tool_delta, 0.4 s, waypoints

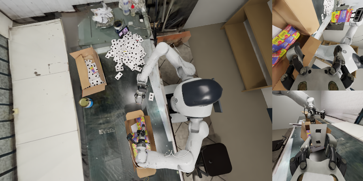R 27 1099 77, -14 -13 -98, -99 -2 14, 45. L 50 1119 -141, 4 53 85, 22 -83 51, 104. Camera 1388, 0 99 17, 100 0 0

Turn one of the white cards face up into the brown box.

R499499502500500500485 L543571607448506482506
